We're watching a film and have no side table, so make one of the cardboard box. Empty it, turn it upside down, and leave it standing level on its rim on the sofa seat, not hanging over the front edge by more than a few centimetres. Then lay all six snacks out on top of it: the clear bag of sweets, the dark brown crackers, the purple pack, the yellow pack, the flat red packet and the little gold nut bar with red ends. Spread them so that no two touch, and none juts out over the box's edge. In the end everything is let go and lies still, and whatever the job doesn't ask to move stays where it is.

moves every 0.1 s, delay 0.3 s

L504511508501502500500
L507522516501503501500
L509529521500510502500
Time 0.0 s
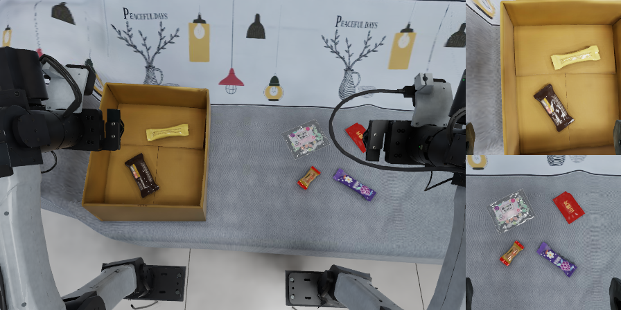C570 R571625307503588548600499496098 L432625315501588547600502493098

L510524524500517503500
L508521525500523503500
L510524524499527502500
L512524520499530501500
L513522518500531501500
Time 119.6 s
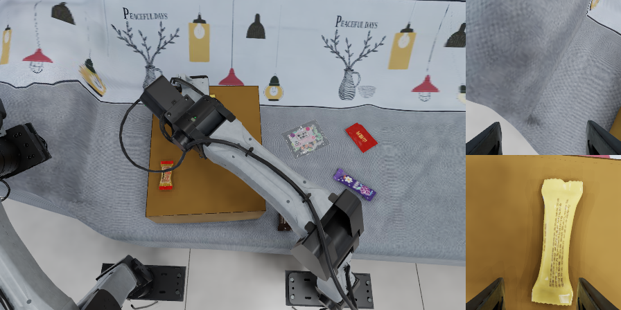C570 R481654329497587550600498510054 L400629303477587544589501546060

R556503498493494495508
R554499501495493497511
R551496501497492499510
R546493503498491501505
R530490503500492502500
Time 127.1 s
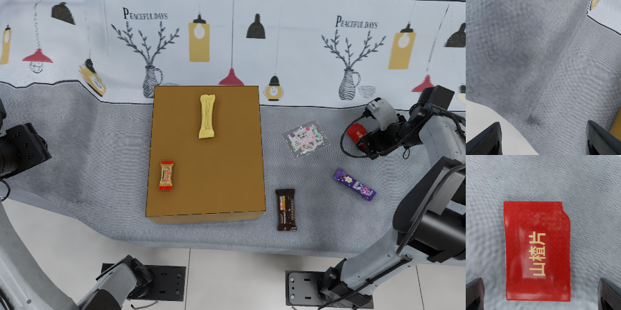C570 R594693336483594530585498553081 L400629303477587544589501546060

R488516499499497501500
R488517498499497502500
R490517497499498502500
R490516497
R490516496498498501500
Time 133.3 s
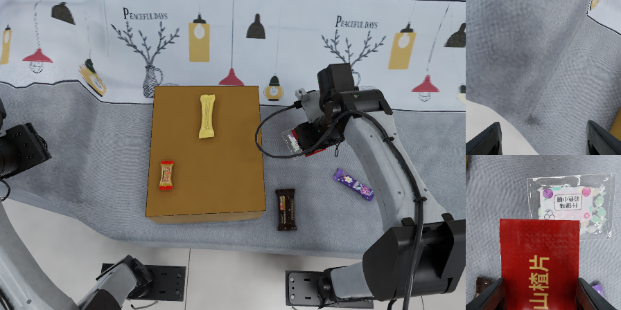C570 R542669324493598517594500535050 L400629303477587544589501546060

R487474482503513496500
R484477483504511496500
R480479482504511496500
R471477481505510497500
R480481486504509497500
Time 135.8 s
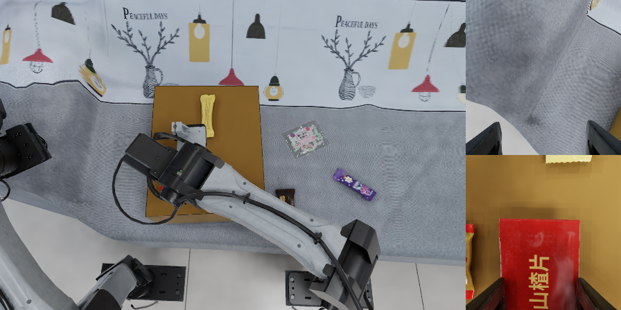C570 R478658301498593536600499507050 L400629303477587544589501546060

R503506504504503499500
R504507504504502498500
R504508504504502498500
R504507504504502499500
R504504504504502499500
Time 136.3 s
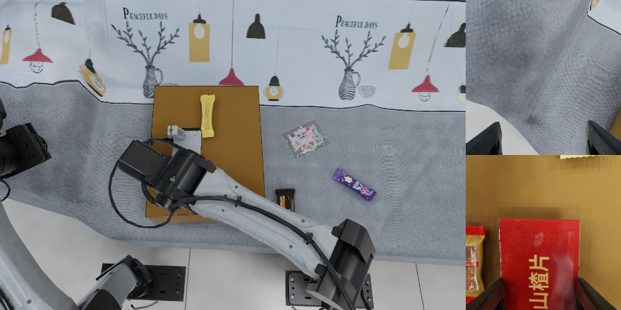C570 R476661301498593537600501504050 L400629303477587544589501546060

R504501504504502499500
R503498504504502499500
R504497504504502499500
R504498504504502499500
R504498504504502499500
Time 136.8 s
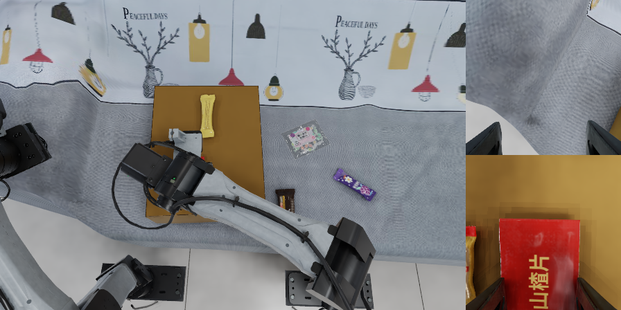C570 R476663301498593537600500504050 L400629303477587544589501546060

R504497504504502499500
R505498503504502498500
R505498503504502498500
R505498503504502498500
R505498503504502498500
R505498503504502498500
R505498502503502499500
R503498501
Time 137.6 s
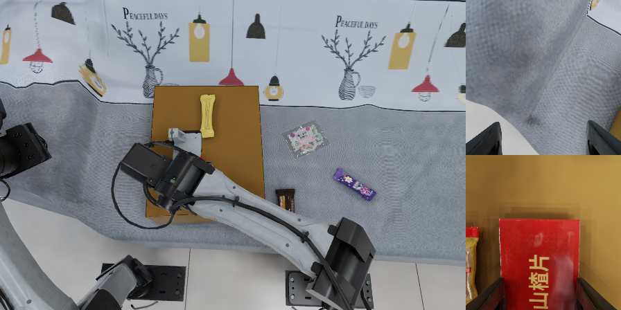C570 R475663301498593538600501504050 L400629303477587544589501546060

R501497500
R500496500
R500496500
R500497500
R500497500
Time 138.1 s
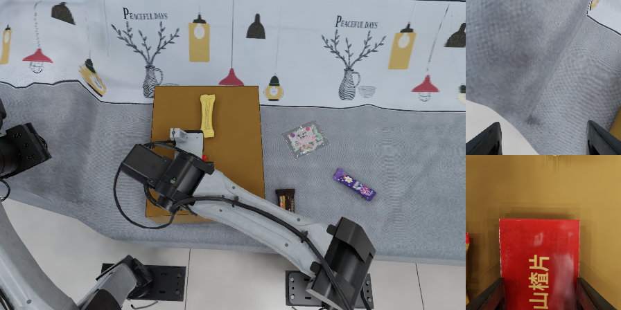C570 R477664302500592540600499502050 L400629303477587544589501546060

R500497500
R500497499
R500497499
R500497499
R500497499
R500497499
R500499499
R500501500
R500500500501500501524
R500498500501500501524
R500496500501500501513
R500496500
R500496500
R500496500
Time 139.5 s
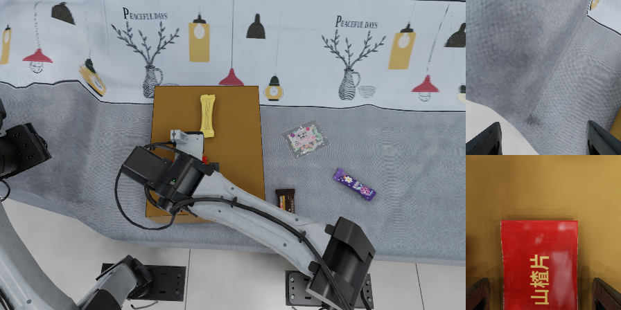C570 R477665301501592540600498502073 L400629303477587544589501546060

R501482493
R503467485
R503456479498494499500
R505448477497489497500
R524456479494486494500
R541469480491483490500
R544481482489484490500
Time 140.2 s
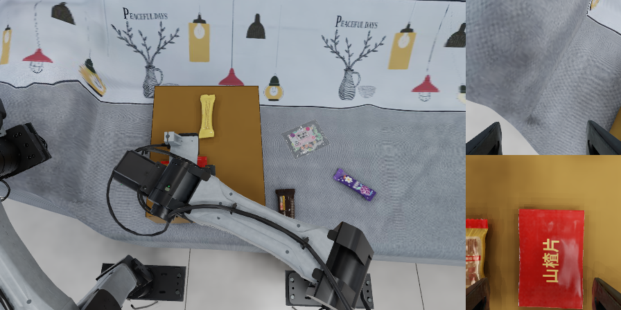C570 R474659298498591541600499505073 L400629303477587544589501546060

R547493487488485490495
R551506492486485489495
R551512493485485488495
R550510492485482491495
R548508490484480494495
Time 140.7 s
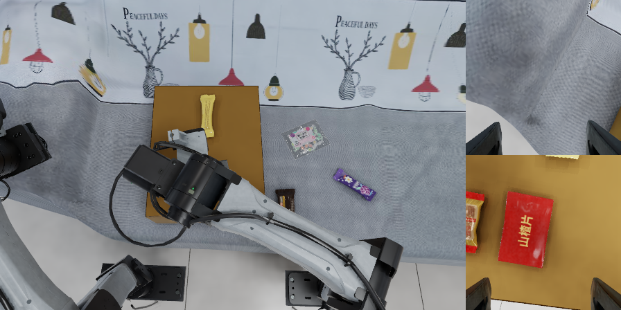C570 R484649295498593537598493521070 L400629303477587544589501546060

R542505489485481496495
R540505490485481498500
R540507488485479499500
R540508488485480499500
R539508489485480502500
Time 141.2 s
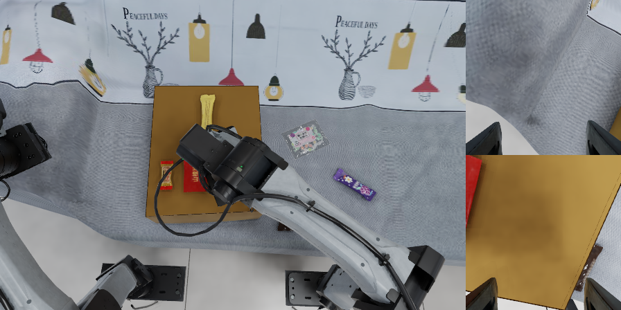C570 R504653296504597524591487539061 L400629303477587544589501546060

R538509489485480505500
R540511489485480506500
R537512492488480510500
R534512495491480513500
R531514497493480515500
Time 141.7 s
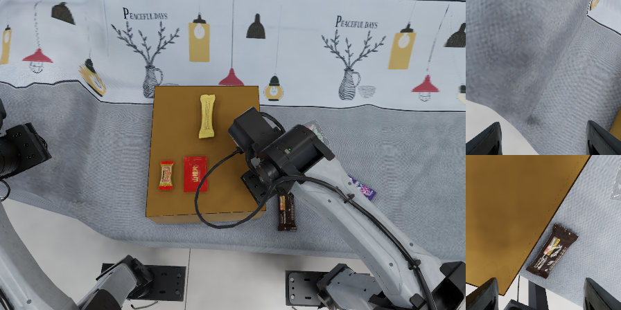C570 R520658296504599512584490554061 L400629303477587544589501546060

R517508499496483514500
R515507502500484515500
R518508504502485516500
R526510505503487517500
R517506505503488515500
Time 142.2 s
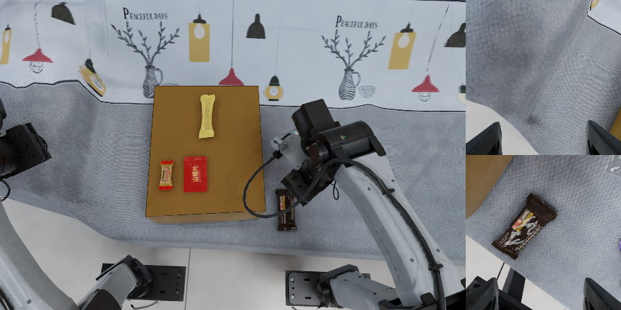C570 R537665295497600500576502565061 L400629303477587544589501546060

R515506503504488515500
R518507502505488516500
R526511501505490517500
R517507501505491515500
R515508502507490515500
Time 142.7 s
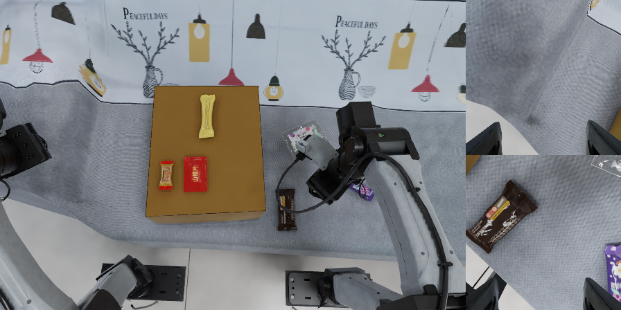C570 R549670297486599502570509571061 L400629303477587544589501546060

R518511503508491516500
R526515502508492517500
R517510503507493514500
R515509505511491513500
R518509506514491513500
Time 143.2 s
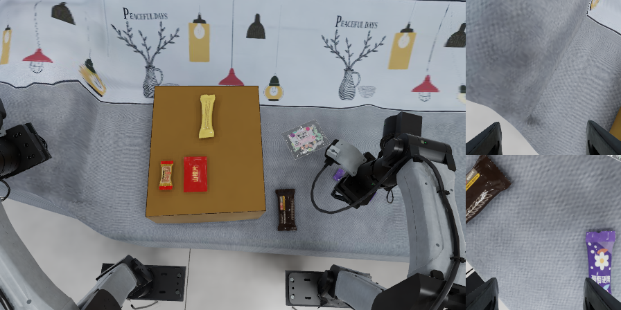C570 R563675297477597506566511574061 L400629303477587544589501546060

R524511505515493514500
R518509506513494512500
R512506507513493511500
R508504507512493510500
R509505506511495509500
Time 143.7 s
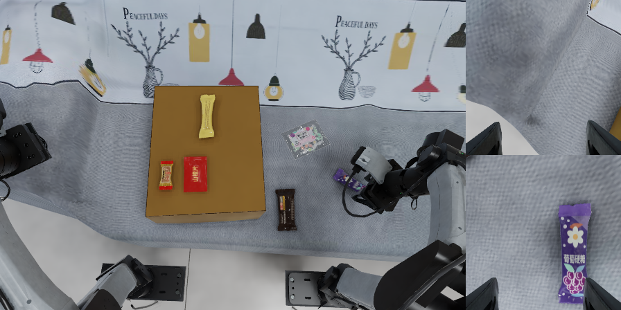C570 R577680296470594514563509577061 L400629303477587544589501546060

R508503506510496509500
R505501507510497508500
R503500507509498508500
R502498507509498508500
R501498507508498508500
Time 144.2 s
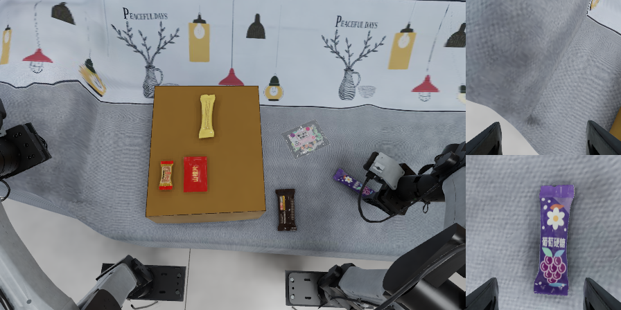C570 R584684297467592520558504581061 L400629303477587544589501546060

R501498506507499509500
R502498507508499508500
R500496507507500508500
R498494508507500507500
R496493508506500508500
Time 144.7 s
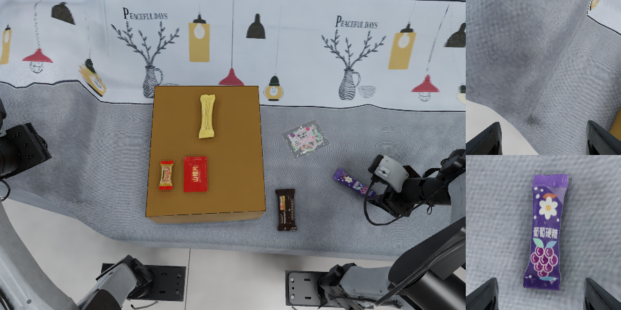C570 R587686297465591522557502582061 L400629303477587544589501546060

R496492507506500508500
R496493507506500508500
R496492507506500507500
R496492507505501507500
R496492507505501508500
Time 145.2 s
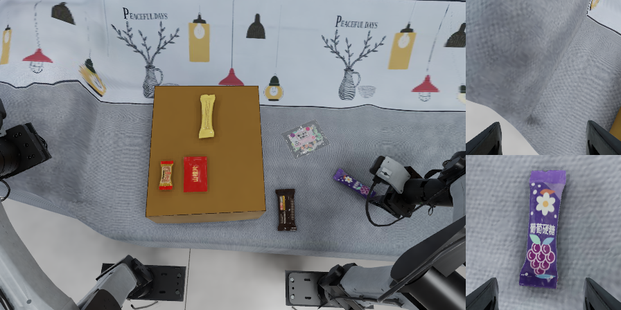C570 R588687297465591523556500583061 L400629303477587544589501546060

R496492507505501508500
R496492507505501507500
R496492507505501507500
R496492507505501507500
R496492507505501507500
R496492507505501507500
R496492506505501507500
R495493504504500506500
R494495501502500505500
R494497500501500505500
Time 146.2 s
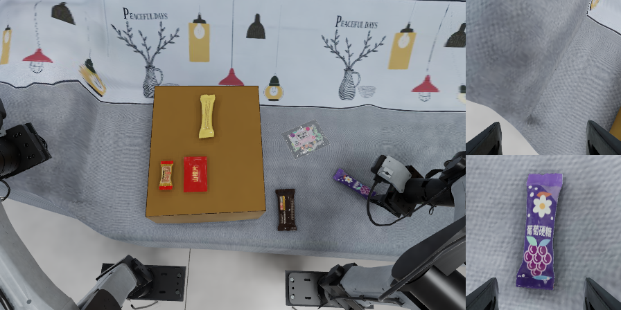C570 R588686298464590525556499583061 L400629303477587544589501546060

R494497499500500504500
R495497499500500504500
R495497499500500504500
R495497499500500504500
R495497499500500504500
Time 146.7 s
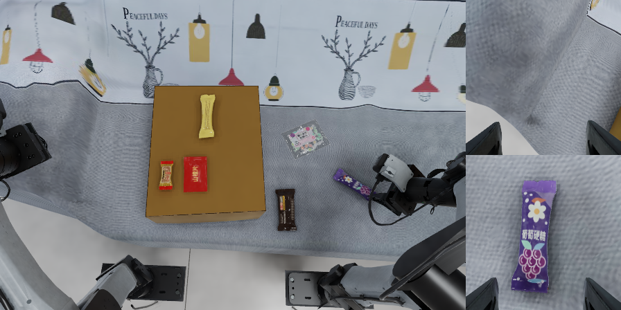C570 R588686299462588528556498583061 L400629303477587544589501546060

R495497499500500504500
R495497498499500503500
R495498498499500503500
R495498498499500503500
R495498498499500503500
R492502497499502503500
R490506496499503503500
R486512496499505503500
R483517495499507502500
R484518499501508501500
R486515504503507499500
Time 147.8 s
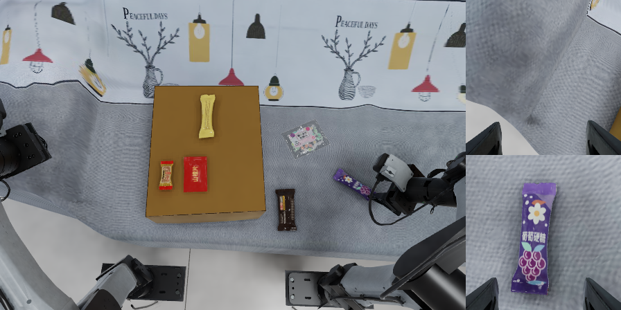C570 R587686299461588528557499582061 L400629303477587544589501546060

R491508507504505498500
R492508509504503498500
R493507509503502498500
R491507508503501499500
R491507507
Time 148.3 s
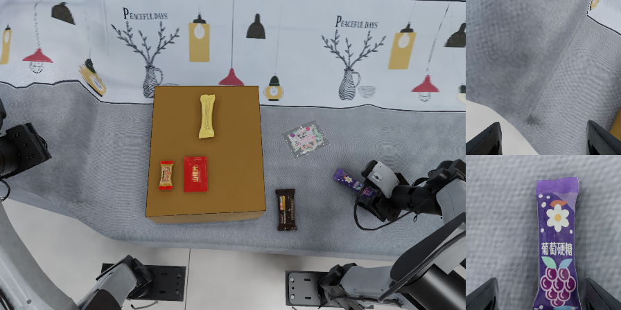C570 R583693297461587528563503578061 L400629303477587544589501546060

R491508505
R491509505
R491510504
R491511503
R491511502
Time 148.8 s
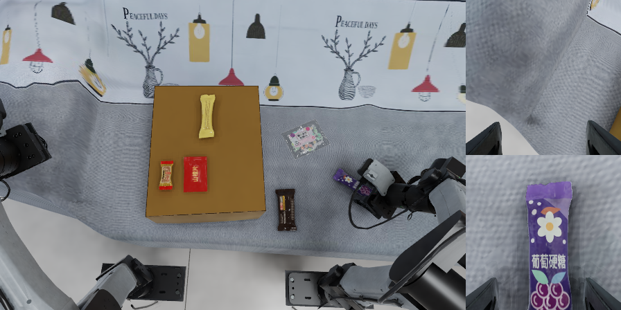C570 R582696299463588530563500577061 L400629303477587544589501546060

R491509501
R492507501
R492506500500501502495
R491506500500500502495
R491505499500500502492
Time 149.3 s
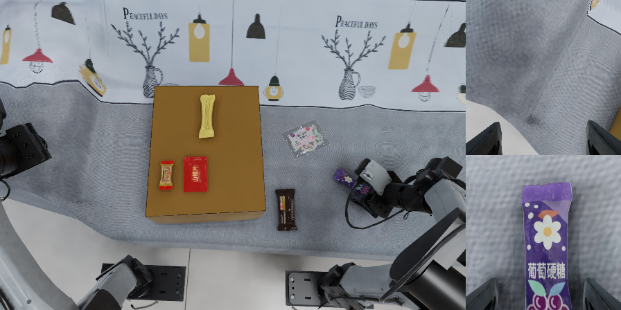C570 R582697300464588531563499577061 L400629303477587544589501546060

R491505499500500502492
R491505499499500502492
R491505499499500502492
R491505499500500502492
R492505499500500502492
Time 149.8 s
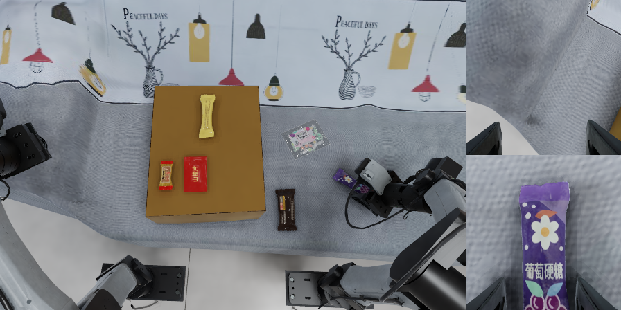C570 R582698300464588532564498577049 L400629303477587544589501546060

R492505499500500502492
R492505499500500502492
R492505499499500502492
R492505499500500502492
R493504499499500502492
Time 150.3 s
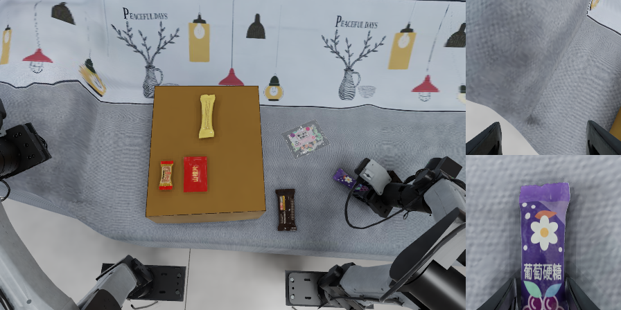C570 R582698300464588532564498577034 L400629303477587544589501546060

R493504499499500502492
R493504499499500501492
R494504499499500501492
R494504498499500501492
R494504498499500501495
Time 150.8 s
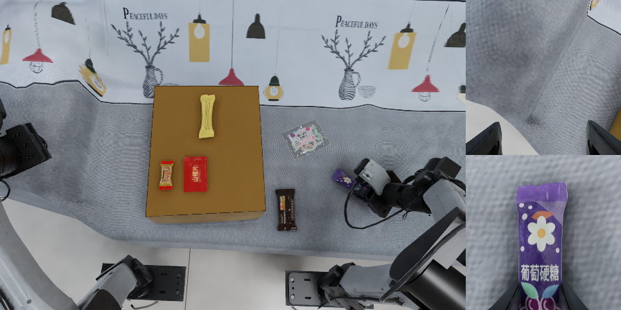C570 R581698301463587532564499577025 L400629303477587544589501546060

R494504498499500501506
R494504498
R494504498
R494504498
R494504497
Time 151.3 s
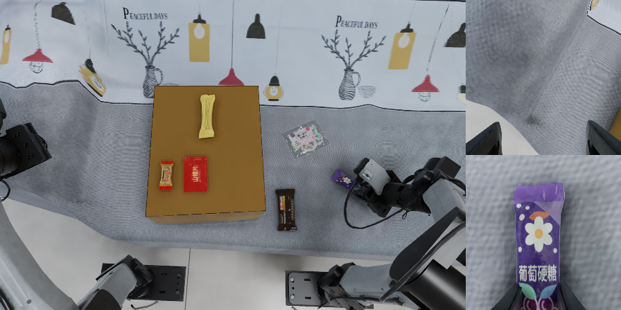C570 R581698301463587532564498577023 L400629303477587544589501546060

R495504497
R496503497
R496503496
R496504496
R498487498
R501470500
R488452503
R477436507
R459436508
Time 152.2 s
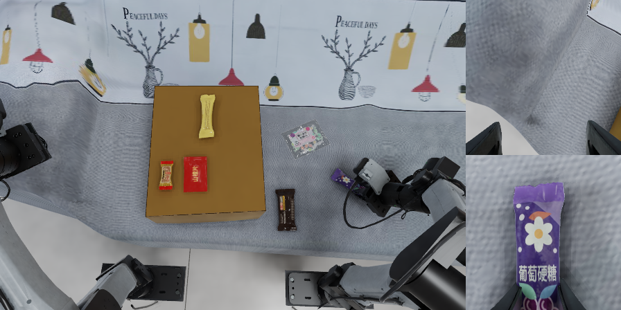C570 R580698301462587532564499577023 L400629303477587544589501546060

R450443506497502501500
R445451505495504501500
R447454507495506500500
R450454510497507499500
R453453512498509498500
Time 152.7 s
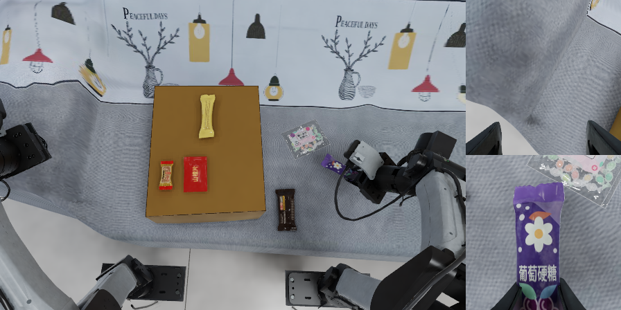C570 R567678306461586532559497580023 L400629303477587544589501546060

R459461512495510496500
R465469512493510494500
R471476513491510492500
R485487510491510493500
R485489510493511492500
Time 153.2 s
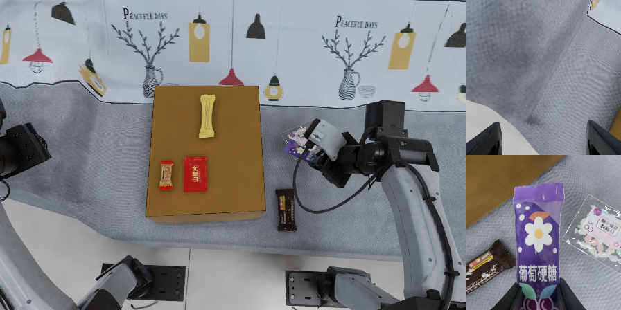C570 R540662311460587527558501582023 L400629303477587544589501546060

R481487509495512490500
R471483513497512489500
R481485512499510491500
R484488514501514491500
R481489515502517490500
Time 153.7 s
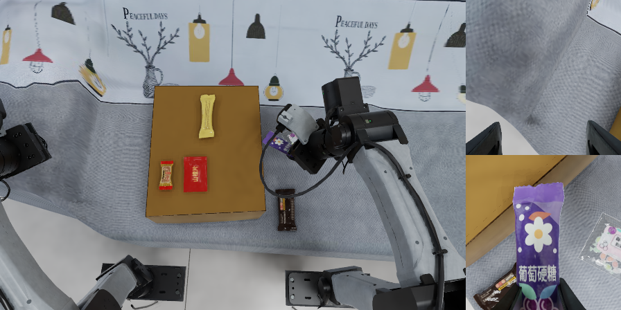C570 R529660314466592519562507578023 L400629303477587544589501546060

R472486518503518490500
R479486517504514492500
R483487518506518493500
R481488519508520493500
R474488521509521493500
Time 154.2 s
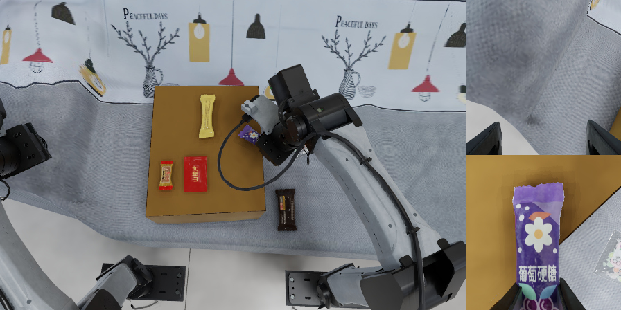C570 R514657317475595518570504572023 L400629303477587544589501546060

R467486523511522495500
R469485526512525496500
R477485525513524497500
R476484525514525499500
R475483526515525500500
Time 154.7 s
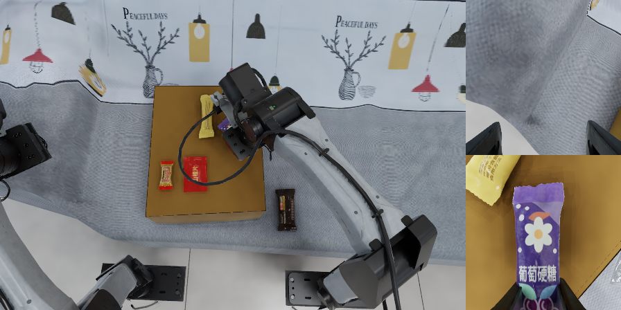C570 R501657320484596524581499559023 L400629303477587544589501546060

R478482525515522501500
R476482525515522502500
R474481526516524503500
R478480525516521503500
R476484523515521503500
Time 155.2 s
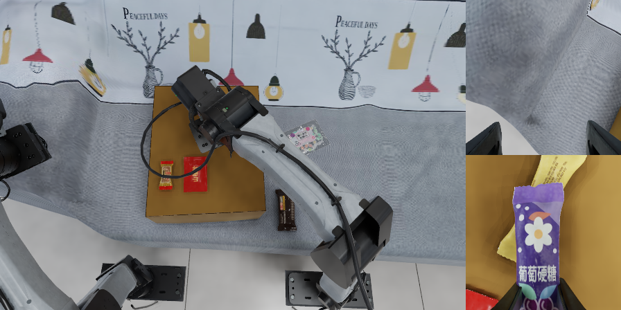C570 R488656325490593535592495539023 L400629303477587544589501546060

R475485523515522504500
R476485524515520504500
R481494520513517502500
R488499518511514501500
R490500518511512500500
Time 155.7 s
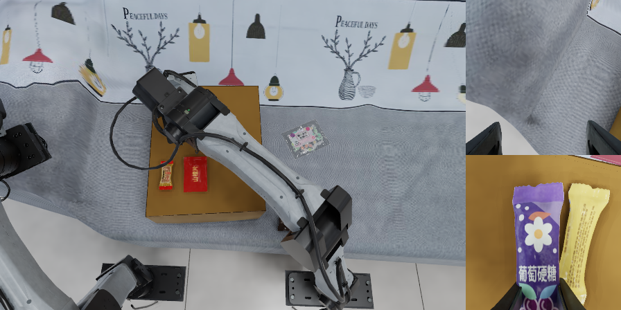C570 R474654331493588546598498519023 L400629303477587544589501546060

R491499518511510500500
R491495517511509501500
R492492516511508501500
R495490517511507501500
R499491516510505501500
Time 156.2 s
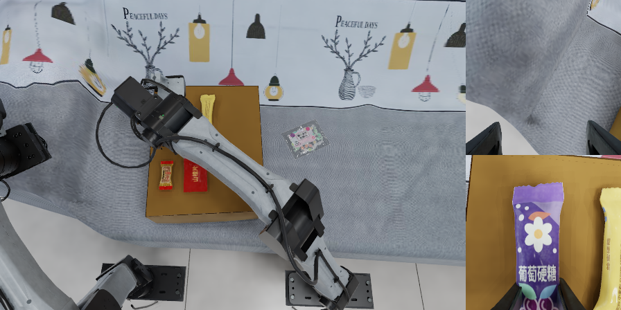C570 R467659333497587550600499508023 L400629303477587544589501546060

R501493515510504500500
R501495516509504500500
R503496515509504500500
R502492516509504501500
R503491515509504500500
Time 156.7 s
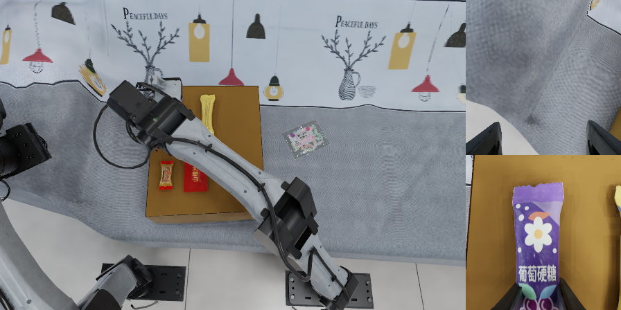C570 R465662333498586551600499505023 L400629303477587544589501546060

R502486515510504501500
R503486515510504501500
R503486515510504501500
R503485514509504501500
R503483515510504501500
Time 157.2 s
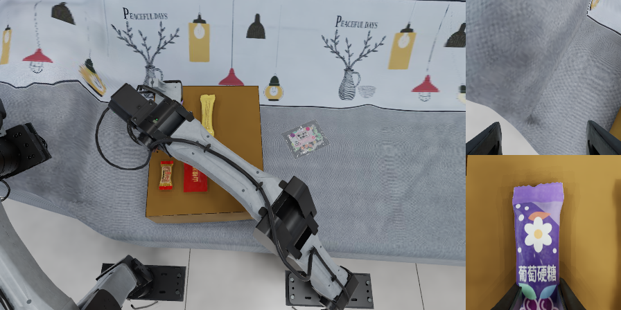C570 R464664334498586551600499505023 L400629303477587544589501546060

R503482515510504501500
R503483515510504501500
R504483515510504501500
R504483515510504501500
R504483514509504501500
R504482514509504501500
R504482514509504501500
R504482514509504501500
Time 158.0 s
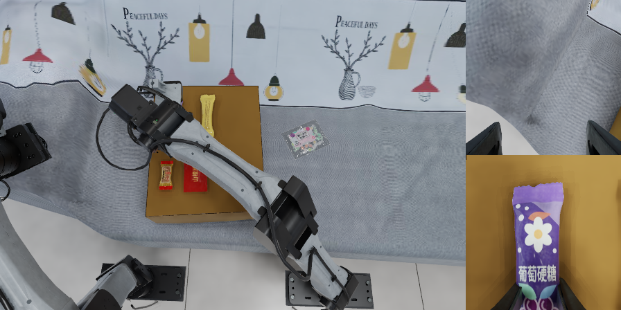C570 R464665334498586551600499505023 L400629303477587544589501546060

R504482514509504501500
R504482514509504501500
R503483513509503501500
R502484511508503501500
R501486507506502501500
R501487505505501501500
R501488505504501501500
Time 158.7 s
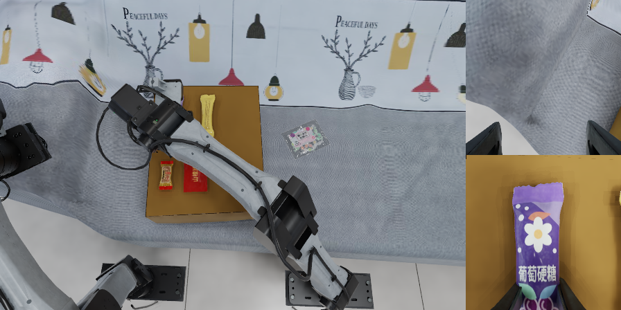C570 R465664335500584554600498504023 L400629303477587544589501546060

R501488505504501502500
R501488504503501502500
R500489504503501502500
R500489503503501501500
R500489503503501501500
R501489503503501501500
R502490503
R502491503
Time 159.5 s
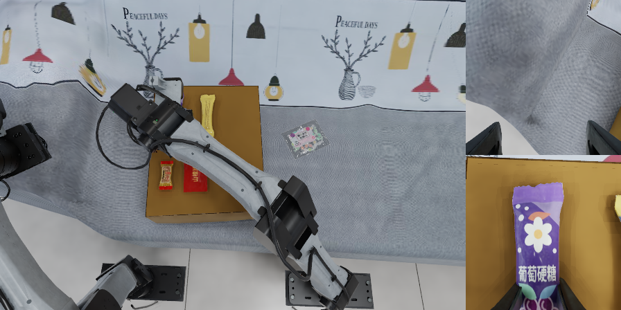C570 R465663336500583556600498503023 L400629303477587544589501546060

R502491503
R502491503
R502491503503500501524
R501491502502500501524
R500492502502500501514
R500492501
R500492501
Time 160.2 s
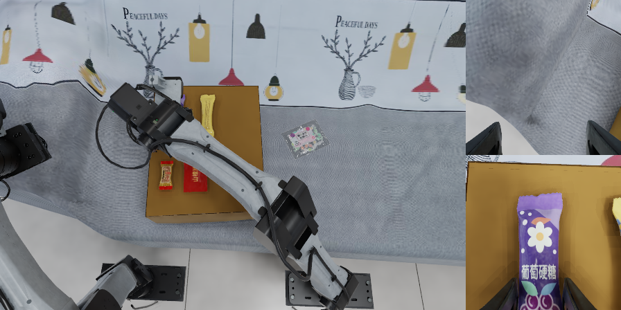C570 R465663336500583556600498502039 L400629303477587544589501546060

R500492501
R501480492
R503467483
R505451471501499501500
R506439459501498501500
R516449453501497502510
R529466453500497501510
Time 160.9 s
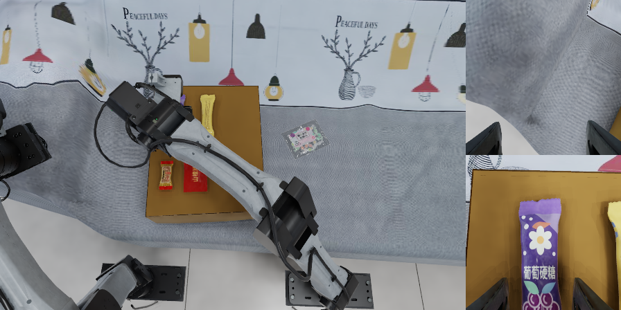C570 R465658335500582557600499502046 L400629303477587544589501546060

R537486459498498499505
R534497470499499501511
R529506475499499501511
R530510475499499501506
R530507475
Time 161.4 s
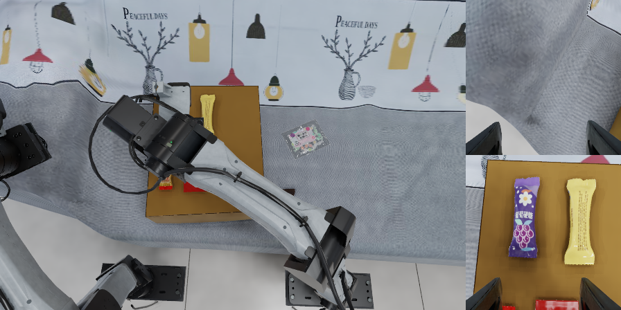C570 R473643320496581558600501505059 L400629303477587544589501546060

R531505475500499504500
R531505475499499504500
R531506475498499503500
R532509475497500503500
R533512474497500502500
